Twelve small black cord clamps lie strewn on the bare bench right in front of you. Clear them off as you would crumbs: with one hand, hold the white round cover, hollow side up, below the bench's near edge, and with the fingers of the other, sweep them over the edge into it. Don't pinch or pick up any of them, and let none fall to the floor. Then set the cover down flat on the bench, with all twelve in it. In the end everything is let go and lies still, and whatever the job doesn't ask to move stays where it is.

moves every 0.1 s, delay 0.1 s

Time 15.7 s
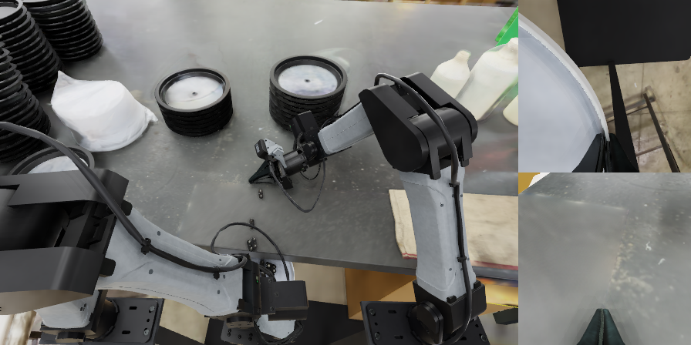C553 R491644353411540479478503598000 L491661277497600499485499401004

hold
R500500498
R499500497
R496500488
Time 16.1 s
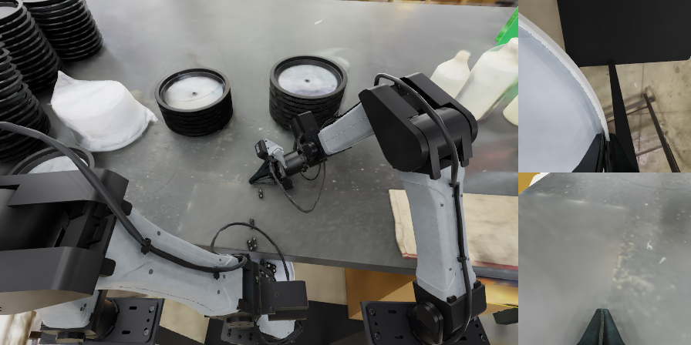C553 R491645353411540479478503598000 L491661277497600499485499401004

R492499479
R492498469
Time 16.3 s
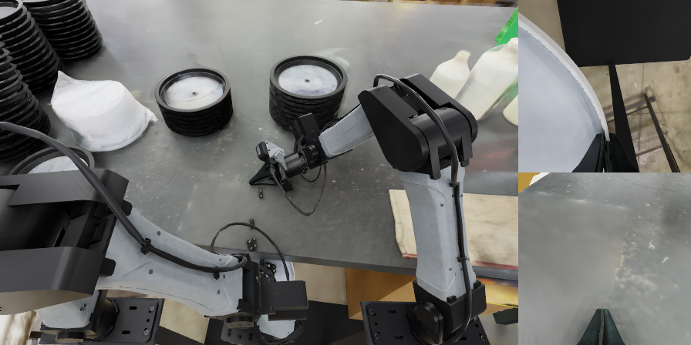C553 R492645352410538480478500598000 L491661277497600499485499401004

R489498461496501497500
R489498459496501496500
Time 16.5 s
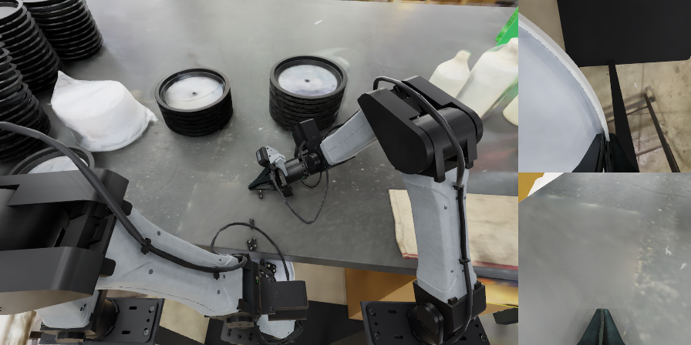C553 R491645347409537479477500597000 L491661277497600499485499401004

R491498461497502496500
R493498463497503496500
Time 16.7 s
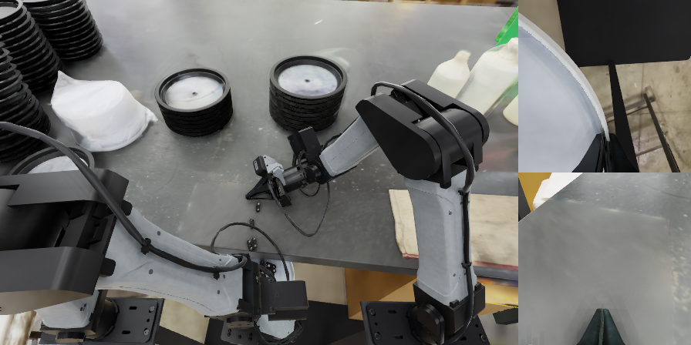C553 R489645340410537478476500597000 L491661277497600499485499401004

R493498464497503496500
R493498465497503496500
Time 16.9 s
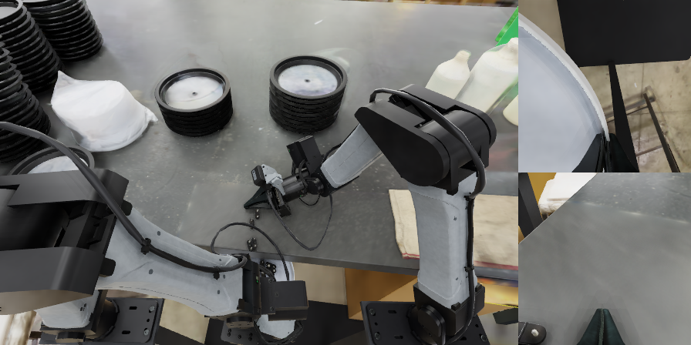C553 R489645333410537478476501597000 L491661277497600499485499401004

R492497467498503496500
R493497472498504496500
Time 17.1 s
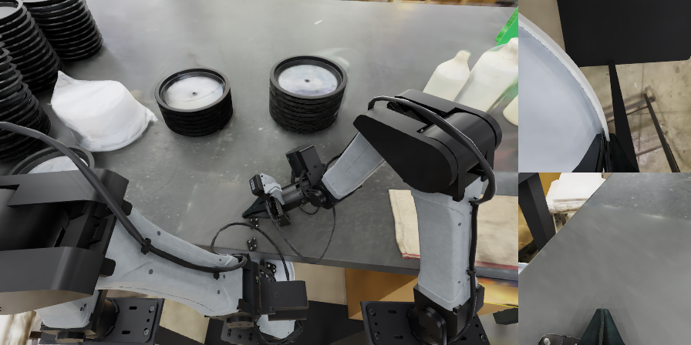C553 R488645326410537477476501597000 L491661277497600499485499401004

R493497477499504497500
R494497480499504497500
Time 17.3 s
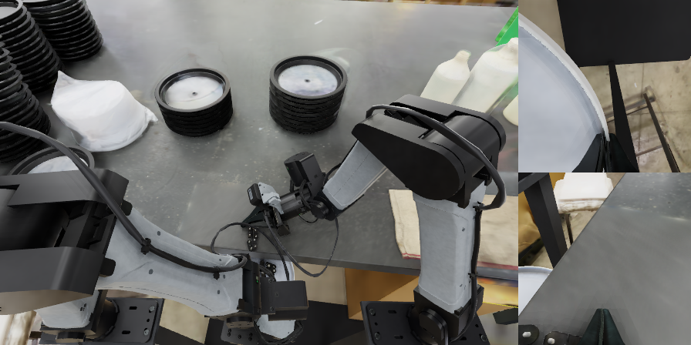C553 R487645321410538477476502597000 L491661277497600499485499401004

R494497481499504497500
R494497480499504497500
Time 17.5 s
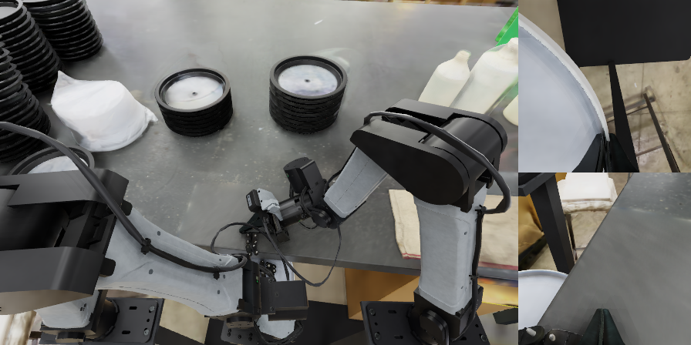C553 R487645317410538477476502597000 L491661277497600499485499401004

R494497480500504498500
R494497481500504498500
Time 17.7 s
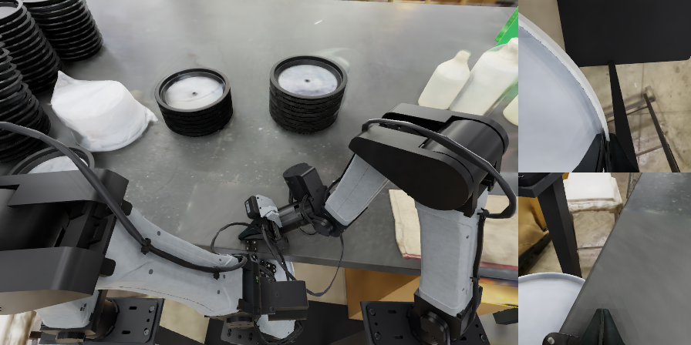C553 R486645313410538477476502597000 L491661277497600499485499401004

R494497481500504498500
R494496481500504498500
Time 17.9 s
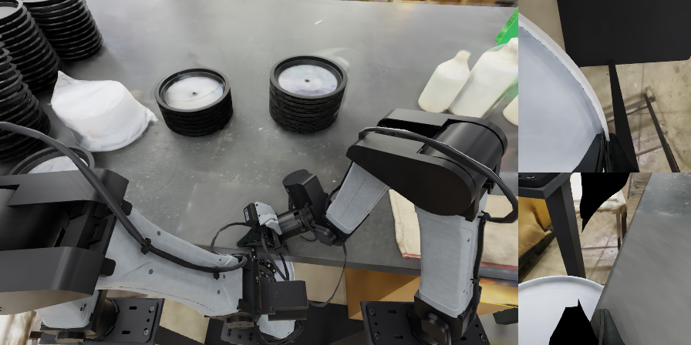C553 R486645309410538477476502597000 L491661277497600499485499401004

R494496481499504498500
R496479488500504498500
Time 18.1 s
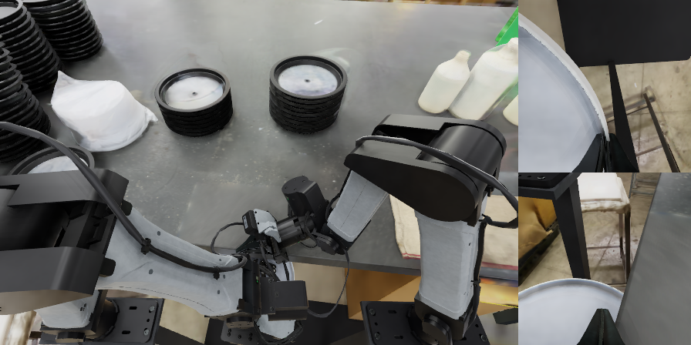C553 R486645305411538476475503597000 L491661277497600499485499401004

R497461495500505498500
R518452509503508497500
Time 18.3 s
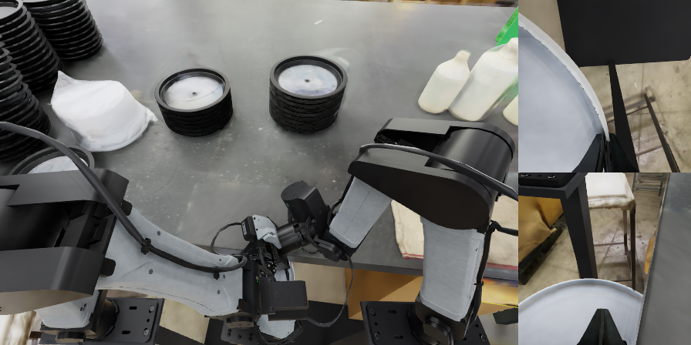C553 R486644302412541476476506597000 L491661277497600499485499401004

R539455518504511495500
R559467526506513492500
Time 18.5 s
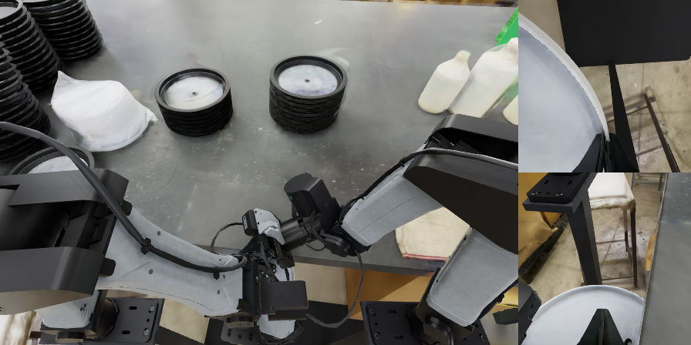C553 R490637302413544478480509598000 L491661277497600499485499401004

R564473528509512491500
R566475527511509492500
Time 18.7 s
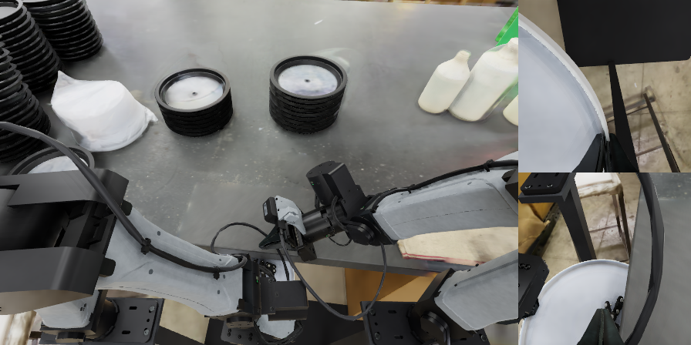C553 R502633306416551485491514599000 L491661277497600499485499401004

R565474528513507492500
R563470533516506493500
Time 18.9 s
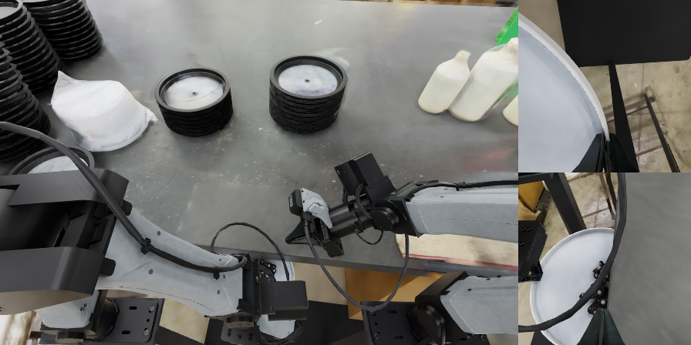C553 R516632308420559489501519598000 L491661277497600499485499401004

R563468536519504492500
R555472533519501492500
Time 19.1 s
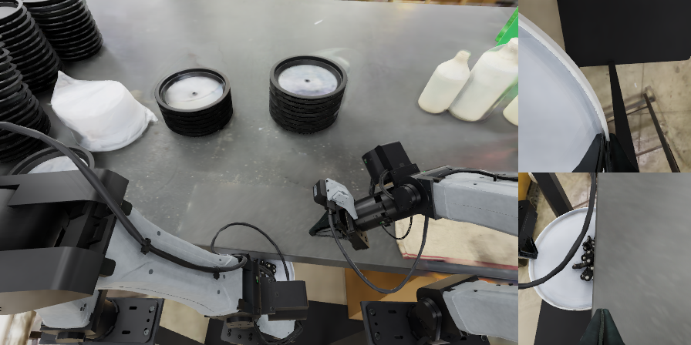C553 R528629311423563495510520597000 L491661277497600499485499401004

R548477529519499491500
R529486521516496493500
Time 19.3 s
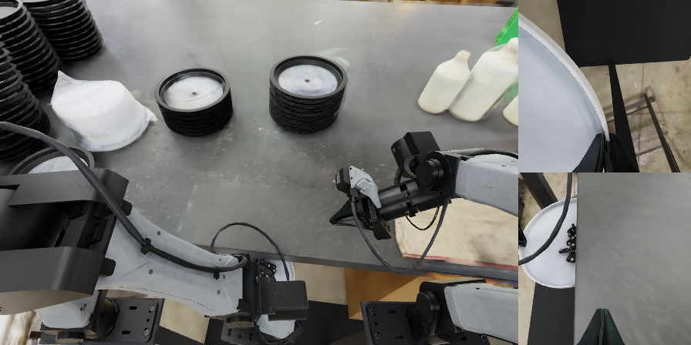C553 R537624316425566501515515598000 L491661277497600499485499401004

R515493513513495494500
R505496507509496496500
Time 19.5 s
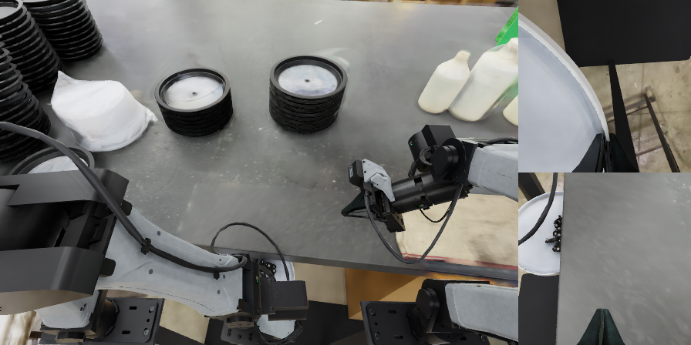C553 R541623318426567505515509599000 L491661277497600499485499401004

R503495505505498497500
R503495505504499497500
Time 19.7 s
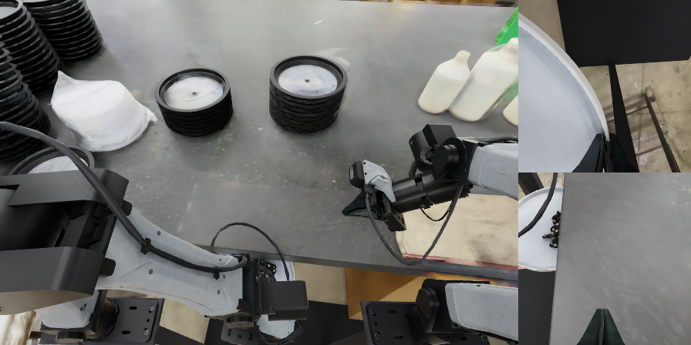C553 R542623319427568505513506599000 L491661277497600499485499401004

R503495505503499497500
R502495505503500498500
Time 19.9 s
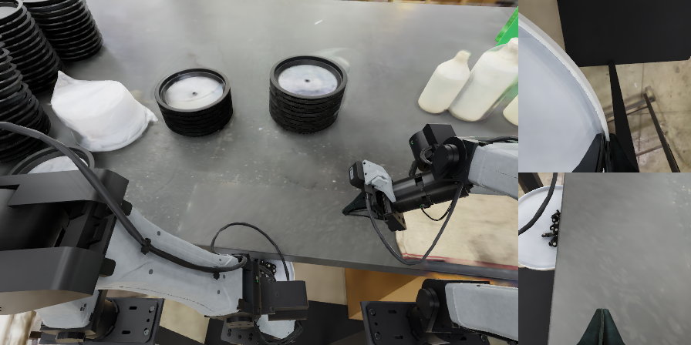C553 R542623319427568506512505599000 L491661277497600499485499401004

R501496503
R501497502
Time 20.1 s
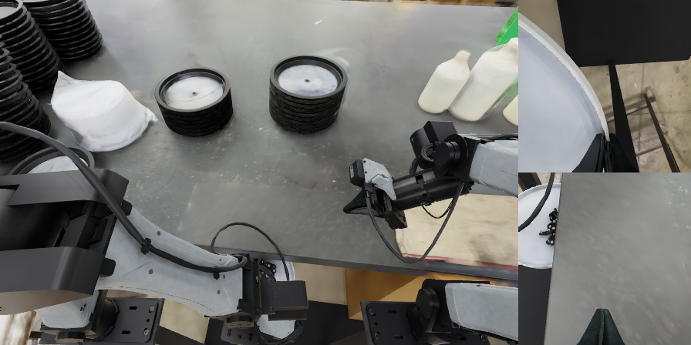C553 R542622320428569506512503599000 L491661277497600499485499401004

R500498501
hold
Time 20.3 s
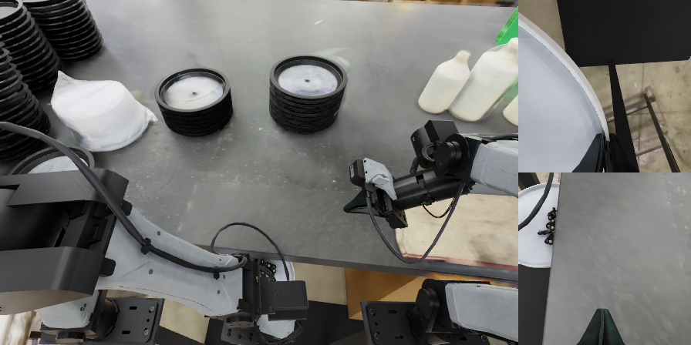C553 R543622320428569507512502599000 L491661277497600499485499401004

hold
hold
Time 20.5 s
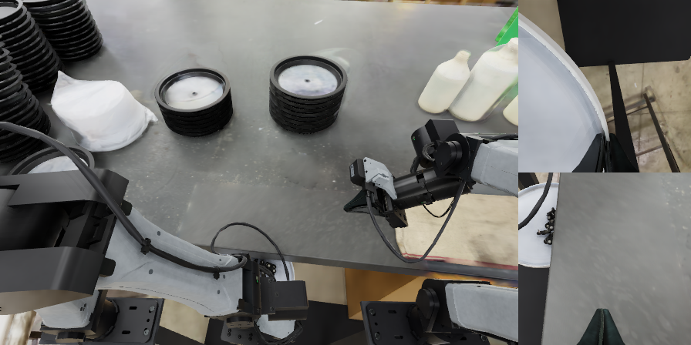C553 R543622320428569507512502599000 L491661277497600499485499401004

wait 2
L499502488
L498504475
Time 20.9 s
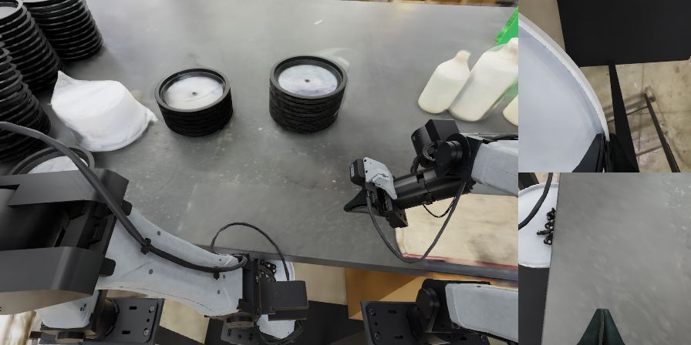C553 R543622320428569507512502599000 L491661277497600499486499401004

L496507462
L494508454
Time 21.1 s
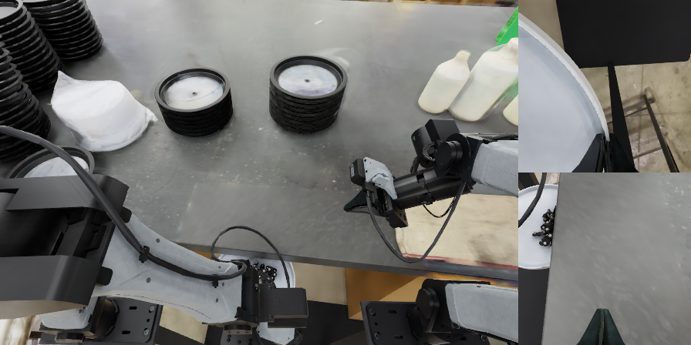C553 R543622320428569507512502599000 L491661273498600500484499401004

L493507453500497501496
L491505454500495502496
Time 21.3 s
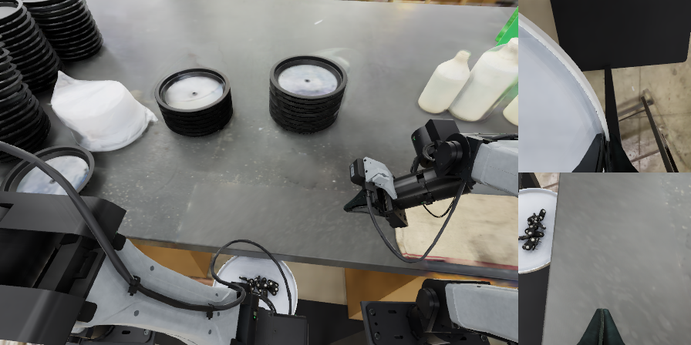C553 R543622320428569507512502599000 L491662266499600500482499402004

L492486469500495503496
L494468484501495503496
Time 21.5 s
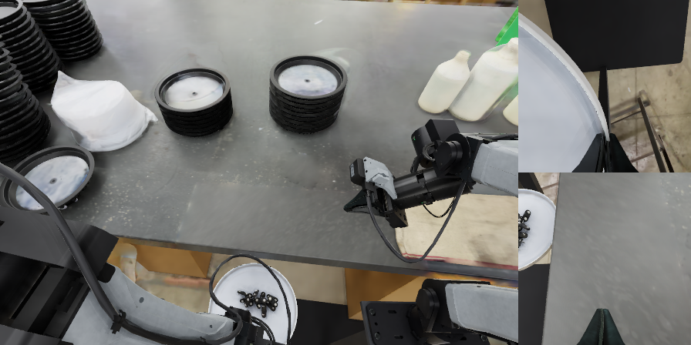C553 R543622320428569507512502599000 L490662259498600500482500402004

L503450492500496500496
L515440492499497495496
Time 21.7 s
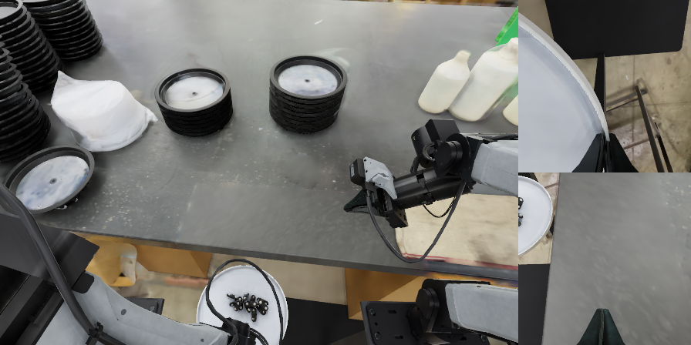C553 R543622320428569507512502599000 L486657258493600501484500401004

L516440497499498494496
L512443501499499496496
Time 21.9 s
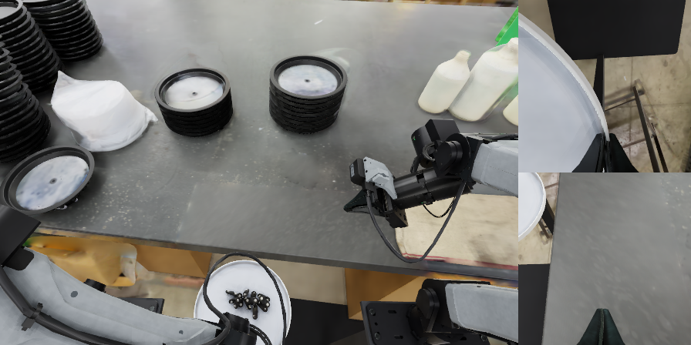C553 R543622320428569507512502599000 L487647257495600501486500401004

L511463525499500497496
L513481548499500497496
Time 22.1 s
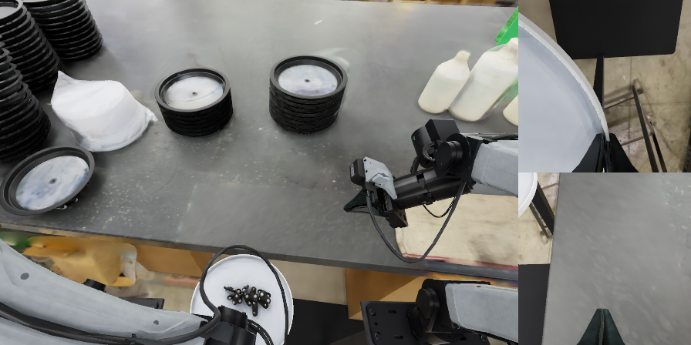C553 R543622320428569507512502599000 L488638258496600500487500401004

L510496565
L506501567500505500496
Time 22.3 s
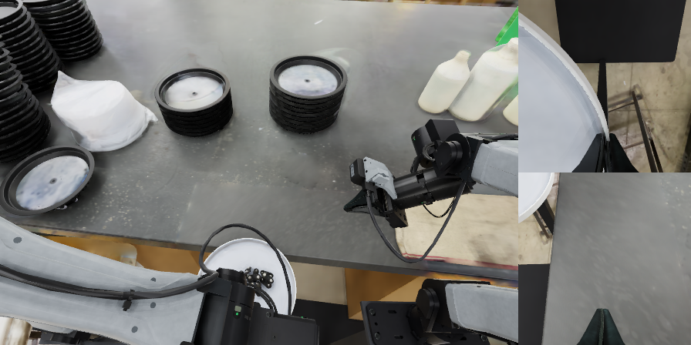C553 R543622320428569507512502599000 L490636268498600500492499400004

L505502567500508500496
L505504567500509501496
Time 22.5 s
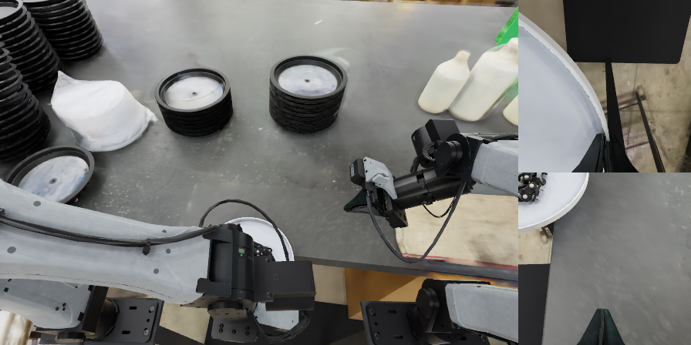C553 R543622320428569507512502599000 L490636280498600499494499400004

L508505568500510501496
L511506569500510500496
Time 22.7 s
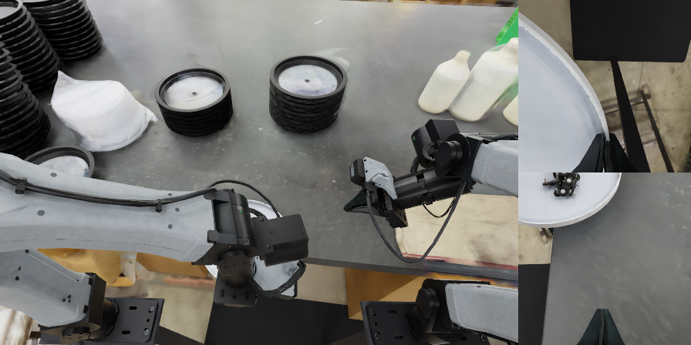C553 R543622320428569507512502599000 L490637291497600499494499400004

L512507566500509500496
L512509563500509500496
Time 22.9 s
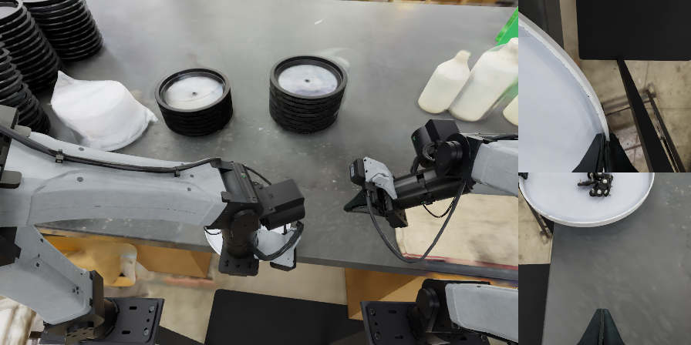C553 R543622320428569507512502599000 L490638303497600499493498400004

L510514542500508500496
L508519523500507500496
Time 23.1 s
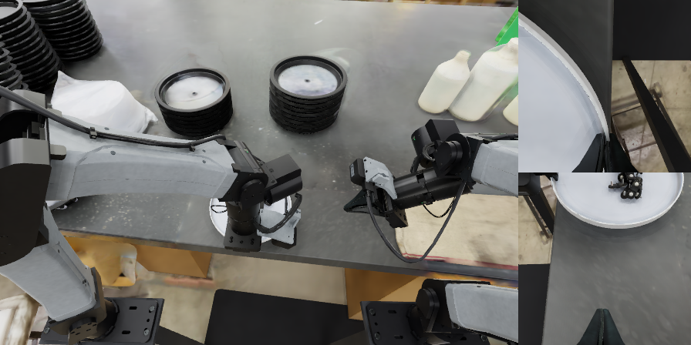C553 R543622320428569507512502599000 L491639313497600499492499400004

L507518507499506501496
L505517502499504501496
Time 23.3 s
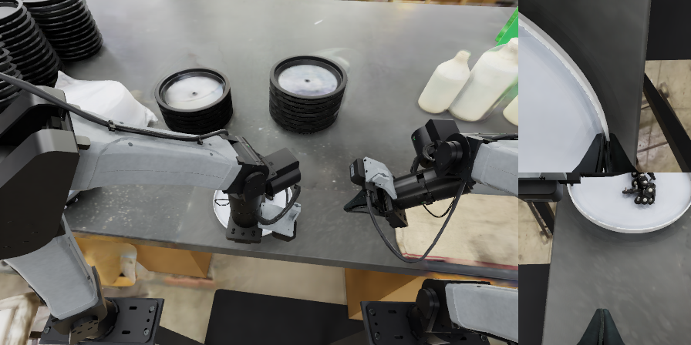C553 R543622320428569507512502599000 L492641316498600500489500401004

L503513500499503501496
L501510499
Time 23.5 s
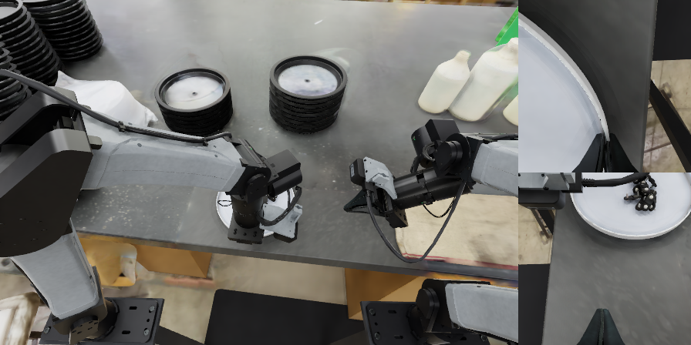C553 R543622320428569507512502599000 L493643317499600500487500401004

L498509498498502503496
L498509497498501503496
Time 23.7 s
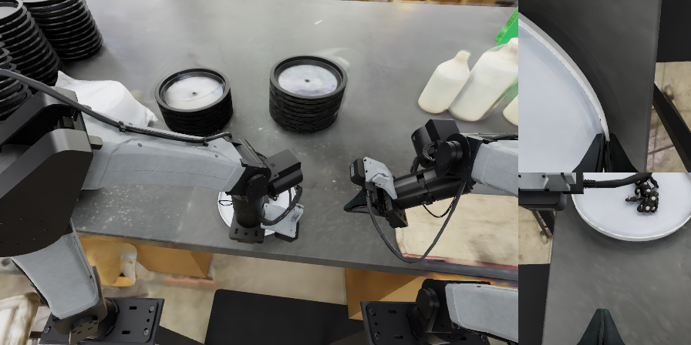C553 R543622320428569507512502599000 L494643317499600501487501401004

L498509497498501503496
L499507497
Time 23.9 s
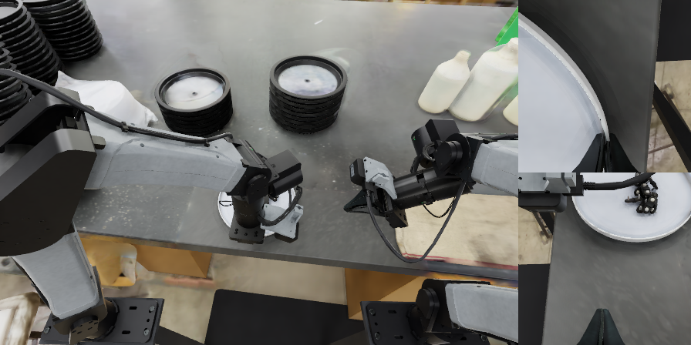C553 R543622320428569507512502599000 L493644317498600500487500401004

L500504498
hold
